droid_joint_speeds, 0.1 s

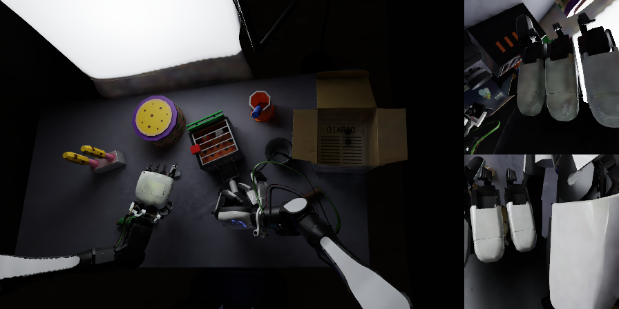R joints -50 -62 65 -73 50 -88, 394 -86 39, 38 17 -91, 40 -92 -1, 17, tips 40 92 66, 43 49 71, 22 73 5, 37 71 -9, 48 71 -25. L joints 42 -69 40 -63 -68 138, 412 113 59, 15 -42 -89, 94 -21 26, 89, tips 39 -131 73, 40 -15 78, 22 -72 11, 34 -72 -3, 47 -70 -18. Camera 312 -245 867, 22 19 -96, 0 -98 -20

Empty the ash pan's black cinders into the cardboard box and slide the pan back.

[0.14, -0.14, 0.20, -0.20, 0.03, 0.23, 1.00, 0.000, 0.000, 0.000, 0.000, 0.000, 0.000, 0.000, 0.000, 0.000, 0.000, 0.000, 0.000, 0.000, 0.000, 0.000, 0.00, 0.00, 0.00, 0.00, 0.00, 0.00, 0.00, 0.000, 0.000, 0.000, 0.000, 0.000, 0.000, 0.000, 0.000, 0.000, 0.000, 0.000, 0.000, 0.000, 0.000, 0.000]
